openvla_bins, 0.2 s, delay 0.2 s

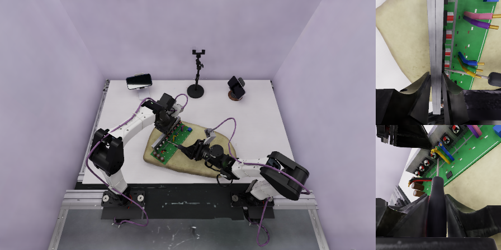R -8 120 928, -75 -41 52, 56 5 83, 26. L -113 35 975, 17 27 95, 82 49 -29, 16. Camera 970, 0 -51 -86

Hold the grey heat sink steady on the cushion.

130 129 127 128 127 128 0 128 128 128 128 128 128 0
